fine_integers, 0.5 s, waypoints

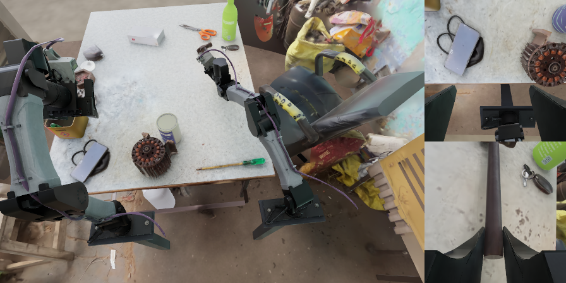R 701 -104 56, 96 15 -25, 27 -81 53, 20. L 275 351 322, 51 1 -86, -2 -100 -3, 87. Camera -158 -12 861, 48 -3 -87, -9 -100 -2
70059,-10352,5586,21490,8227,17418,2030,27455,35146,32229,-30092,479,-8153,8700

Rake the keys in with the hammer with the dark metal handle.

72911,-15787,6481,19703,9196,15707,0,27468,35149,32252,-30084,489,-8171,8700
